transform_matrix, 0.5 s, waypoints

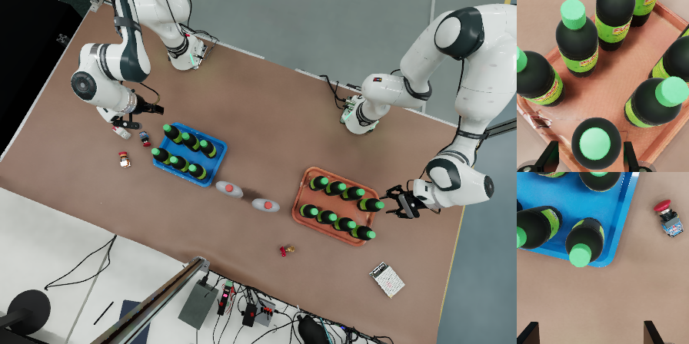R 424 -380 303, -23 -5 -97, 24 -97 0, 90. L 419 693 210, 25 -31 -91, -73 -68 3, 60. Camera 647 178 1193, -16 -5 -99, -36 93 1
right matrix: 0.943 0.236 -0.233 0.424 0.230 -0.972 -0.053 -0.380 -0.239 -0.003 -0.971 0.303; gripper: 0.090
left matrix: 0.635 -0.729 0.254 0.419 -0.659 -0.684 -0.313 0.693 0.402 0.031 -0.915 0.210; gripper: 0.060

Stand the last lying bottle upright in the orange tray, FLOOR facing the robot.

right matrix: 0.943 0.236 -0.234 0.424 0.230 -0.972 -0.053 -0.380 -0.240 -0.004 -0.971 0.303
left matrix: 0.682 -0.715 0.155 0.389 -0.691 -0.699 -0.183 0.716 0.239 0.018 -0.971 0.294; gripper: 0.089
